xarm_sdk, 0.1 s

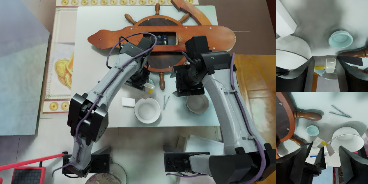R 325 -159 158, 8 0 -100, -99 -8 -8, 64. L 345 -36 74, -10 -6 -99, 90 -42 -7, 41. Camera 148 -1 768, 23 -1 -97, -1 -100 1
right.set_servo_cartesian([324.6, -159.3, 157.5, -175.5, -0.6, -85.4])
right.set_gripper_position(628)
left.set_servo_cartesian([344.7, -35.9, 74.1, -176.2, 5.7, 65.3])
left.set_gripper_position(397)

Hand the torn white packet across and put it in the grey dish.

right.set_servo_cartesian([324.8, -148.0, 142.4, -178.4, 2.0, -93.3])
right.set_gripper_position(621)
left.set_servo_cartesian([346.3, -47.1, 99.9, -179.6, 7.5, 73.0])
left.set_gripper_position(0)
